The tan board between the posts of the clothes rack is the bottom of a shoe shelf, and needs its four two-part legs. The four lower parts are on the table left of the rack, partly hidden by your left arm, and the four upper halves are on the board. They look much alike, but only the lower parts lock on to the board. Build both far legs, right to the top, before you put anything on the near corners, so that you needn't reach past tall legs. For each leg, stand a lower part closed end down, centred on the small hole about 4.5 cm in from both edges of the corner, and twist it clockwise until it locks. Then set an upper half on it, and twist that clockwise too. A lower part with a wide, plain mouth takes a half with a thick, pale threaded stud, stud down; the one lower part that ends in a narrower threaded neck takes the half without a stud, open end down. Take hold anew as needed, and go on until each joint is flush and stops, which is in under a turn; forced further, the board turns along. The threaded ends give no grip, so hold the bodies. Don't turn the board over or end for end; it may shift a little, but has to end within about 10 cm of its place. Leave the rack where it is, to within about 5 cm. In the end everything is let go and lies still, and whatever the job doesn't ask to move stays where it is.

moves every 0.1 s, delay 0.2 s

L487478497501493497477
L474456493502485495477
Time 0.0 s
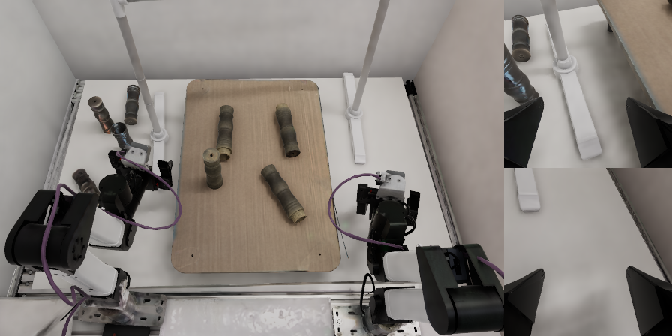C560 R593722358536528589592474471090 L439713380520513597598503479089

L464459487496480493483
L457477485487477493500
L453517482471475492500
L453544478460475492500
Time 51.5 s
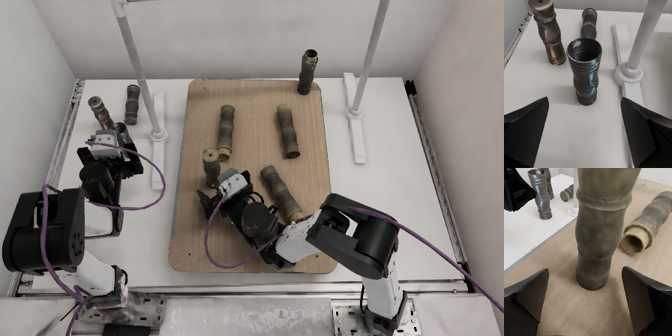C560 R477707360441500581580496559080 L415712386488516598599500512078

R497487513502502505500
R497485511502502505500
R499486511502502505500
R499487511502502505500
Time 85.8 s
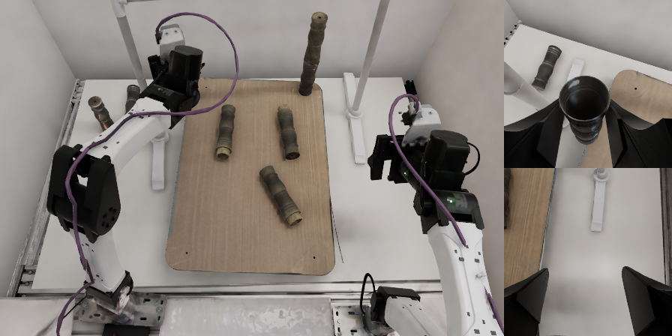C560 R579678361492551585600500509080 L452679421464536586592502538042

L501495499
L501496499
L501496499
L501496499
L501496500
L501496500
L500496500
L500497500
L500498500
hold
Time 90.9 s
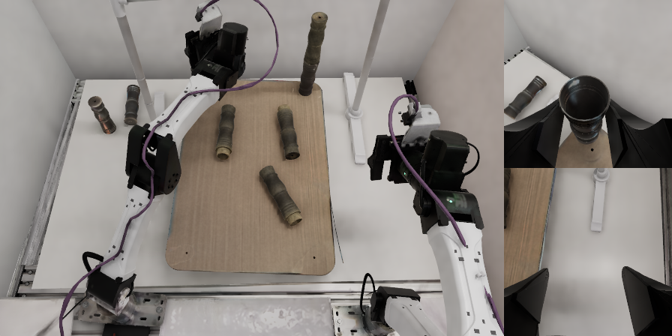C560 R579678361492551585600500509080 L463682448439516577579505561042

L508502493504501497490
L501507496503500498490
L498512496
L498513497
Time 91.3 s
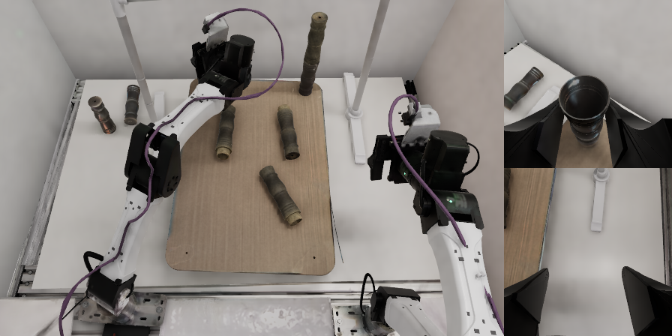C560 R579678361492551585600500509080 L467686445439515578579502561042

L502509500499504499490
L506510503498506499490
L511509505498518500490
L515508506499530500490
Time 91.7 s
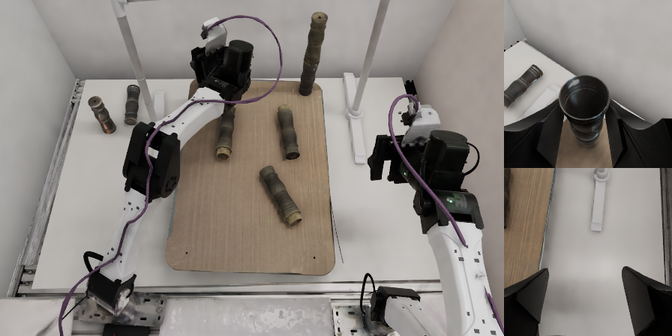C560 R579678361492551585600500509080 L466687444438513578578500562042

L516509505498539500490
L520510506496543501490
L521511505496544502490
L522512503496544503490
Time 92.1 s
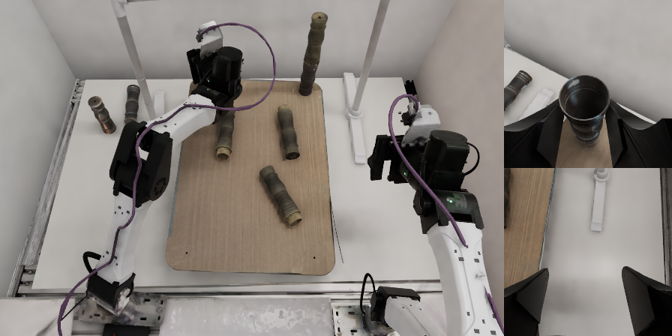C560 R579678361492551585600500509080 L467687444453512588588497547042

L522513500496545502490
L522514498496545502490
L522514496496545502490
L522515494496545502490
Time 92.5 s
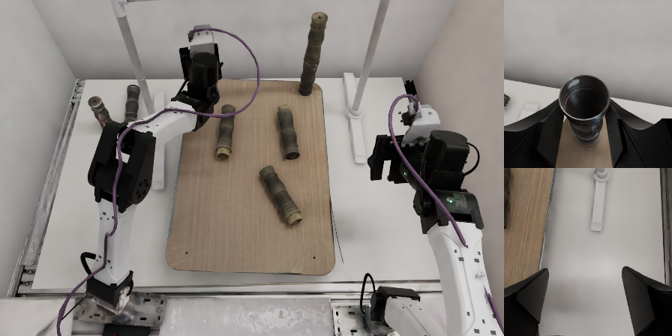C560 R579678361492551585600500509080 L467687445484512598599499516042

L522515491496546502490
L521516488496546502490
L513514490496540502490
L505513492496535502490
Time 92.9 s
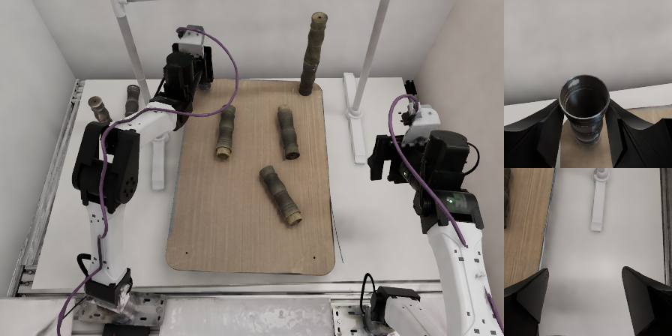C560 R579678361492551585600500509080 L469688446518512598598499482042

L505513492496525502490
L505513494496517502490
L506513495496511503490
L505513497496508502490
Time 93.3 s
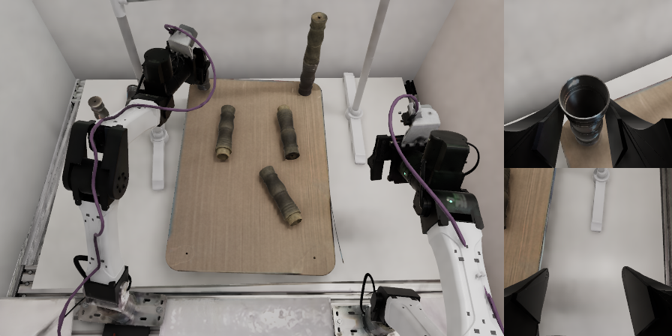C560 R579678361492551585600500509080 L469688445542512590591499458042

L504512497496506501490
L503513497495506501490
L503512498496505501490
L503512498496503500490
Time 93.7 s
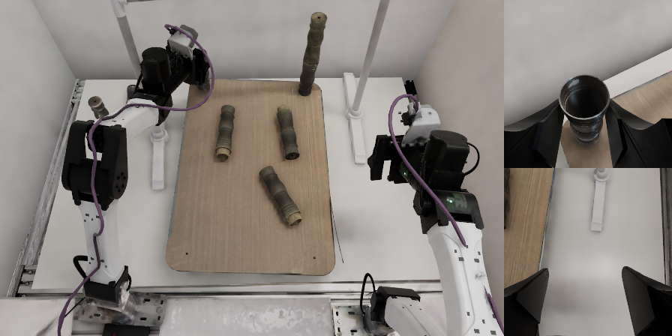C560 R579678361492551585600500509080 L469688444547513588588501453042

L503512497496502500490
L502511498496501500490
L502511498497501500490
L502511498497500500490
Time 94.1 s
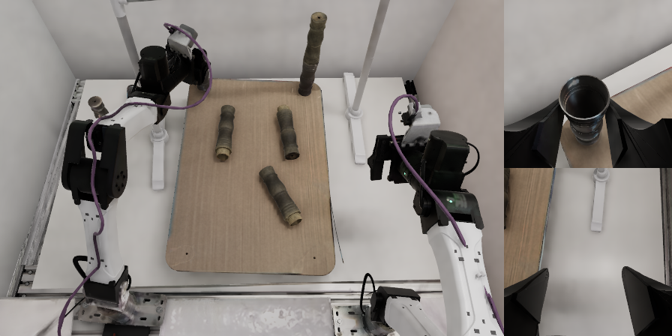C560 R579678361492551585600500509080 L469688444549513586587501450042

L502511498497500500490
L501510498497500500490
L500511498497500500490
L500510498497500500490
L500510498497500500490
L500510498497500500490
L500510498497500500490
L500510498497500500490
L500510498
L500509498
L500509499
L499509499
L499509499
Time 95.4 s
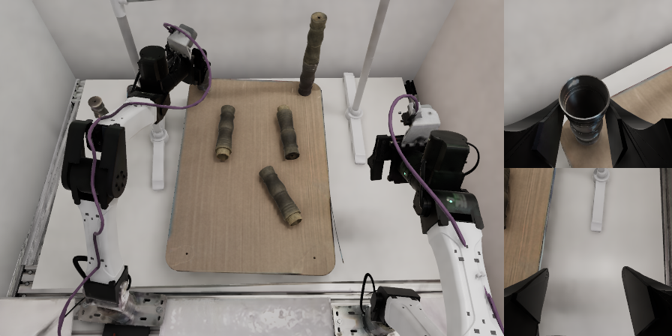C560 R579678361492551585600500509080 L469688444550513586587500450042

L499509499
L500508499
L499508499
L499508499
L499508499
L499508499
L500508499
L500508499
L500508499
L499508499
L499508499
L499508499498499501540
L499508499498499501540
L499507499498499501540
L500479505506499500510
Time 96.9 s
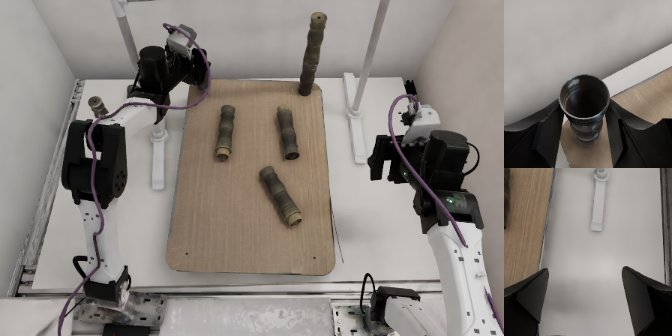C560 R579678361492551585600500509080 L469688444550513586587500450042

L501442512517499498506
L501431515521499497500
L501433514520499498500
L501437512519499498500
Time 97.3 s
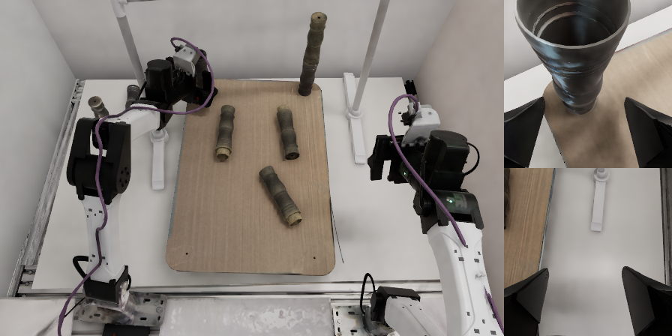C560 R579678361492551585600500509080 L469707440549532581587492451086

L501450509516499498500
L491468510512482500500
L481490511507465500500
L481506506502457500500
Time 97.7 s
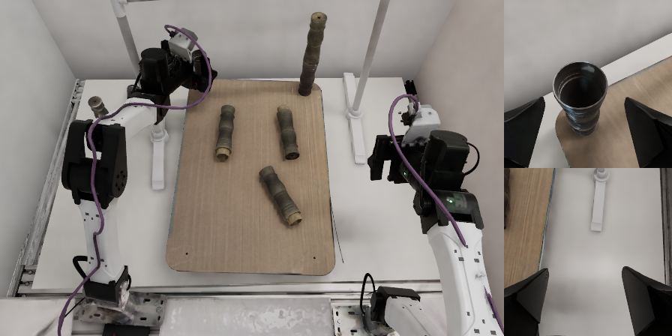C560 R579678361492551585600500509080 L469690443549517586587498451086

L483514500499455499500
L481518495497455499500
L478517494497454499500
L477518494497453500500
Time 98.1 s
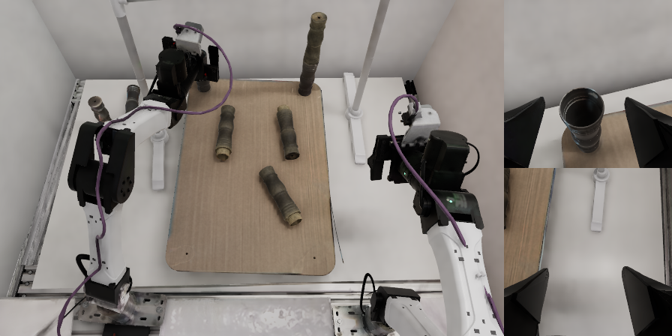C560 R579678361492551585600500509080 L469684446523510597597501476086

L478519495497453500500
L481531495494454502500
L482549493489455503500
L483558492486457505500
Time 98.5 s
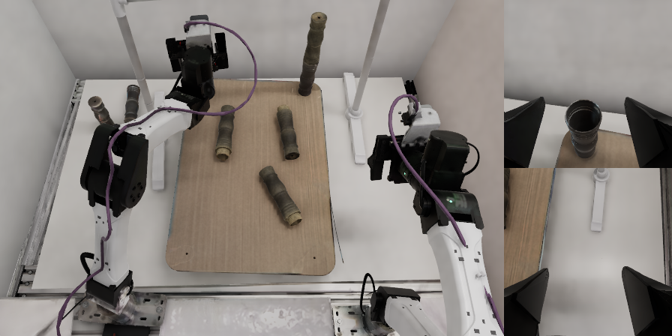C560 R579678361492551585600500509080 L468675444480502598598496520086

L485557490485459505500
L488552491486464505500
L492548493487468505500
L495548495487479506500
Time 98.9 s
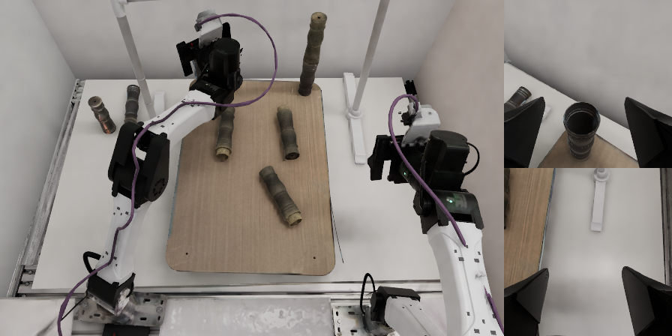C560 R579678361492551585600500509080 L467676445449504586586493551086

L498550496486489507500
L497555494484495509478
L498551496486498508478
L499548498487498507484
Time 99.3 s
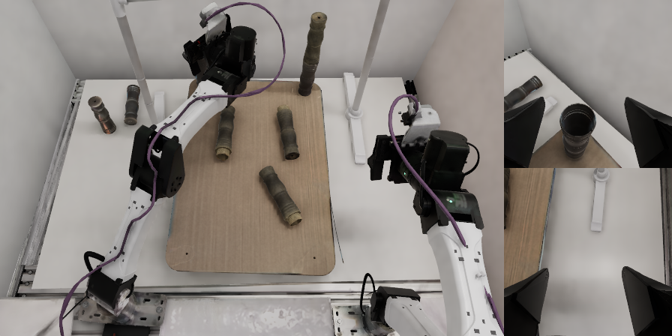C560 R579678361492551585600500509080 L466675445431506573572489569084

L499548498487498507500
L499547498487499507500
L499546499488499507500
L500542499489499507500
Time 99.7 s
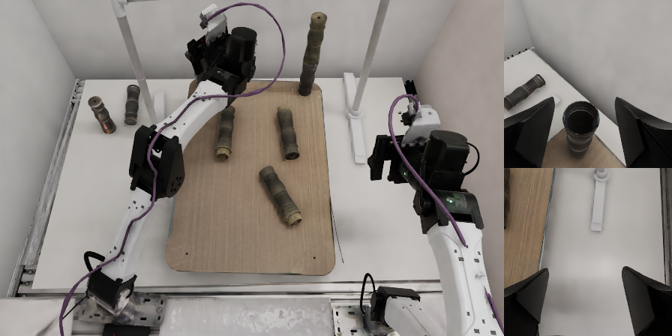C560 R579678361492551585600500509080 L466676445431507572571491569065

L500535499491499506500
L499523498494499504500
L499508498497499502500
L499496498
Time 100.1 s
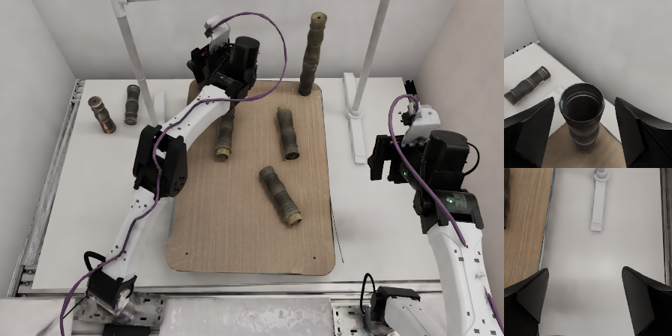C560 R579678361492551585600500509080 L466687445430510571571501570065

L500491499
L501490500503500498500
L501491501503500498500
L501491501503500498500
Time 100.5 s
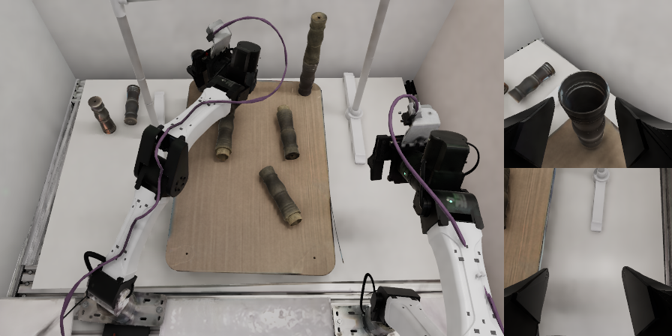C560 R579678361492551585600500509080 L465690444429510570571505571065

L501491501
L500491501
L500492501
L500494500
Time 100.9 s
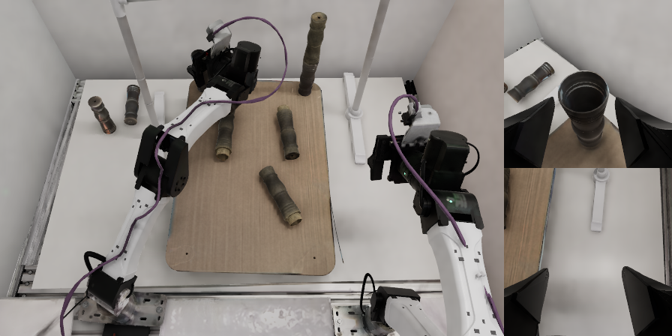C560 R579678361492551585600500509080 L466690444429510570571504571065

L500495500
L500495500
L500495500501500500494
L500495500501500500494
L500496500501500500488
L500496500501500500488
